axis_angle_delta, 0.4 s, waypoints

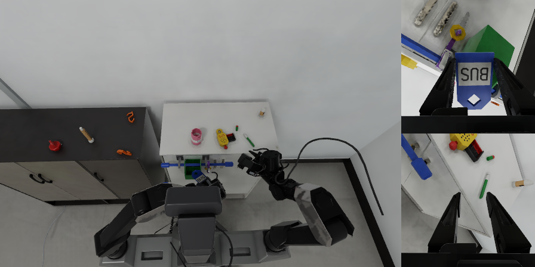R 313 -237 103, 78 26 -57, 62 -49 61, 36. L 247 -36 -15, 66 -9 -74, -38 82 -44, 47. Camera -81 -7 958, 52 -3 -86, -4 -100 1

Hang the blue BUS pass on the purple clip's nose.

right position: 0.0 0.0 0.0; gripper: 3.7
left position: -0.1 -3.6 -9.6; rotation: 0.63 -0.13 -0.77 20.3; gripper: 0.2
